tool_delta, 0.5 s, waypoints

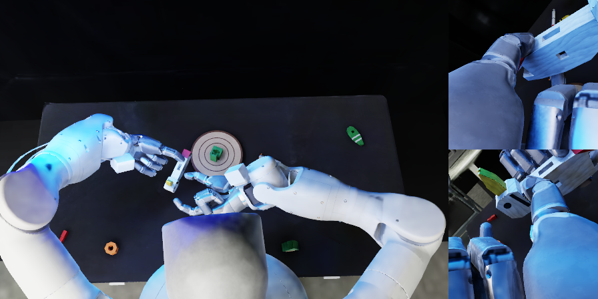R -111 973 273, -92 -6 39, 39 -24 89, 56, tips -53 -62 203, -51 -129 203, -26 -75 100, -5 -78 94, 13 -85 83. L -120 997 353, 92 7 -39, -4 100 9, 33, tips -44 76 196, -46 121 198, -25 77 99, -4 79 94, 15 84 84. Camera 1231, -1 93 36, 100 1 0

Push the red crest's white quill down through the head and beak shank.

R478507489503503464504i500499500 L501508502501497497467t500500500i500500500
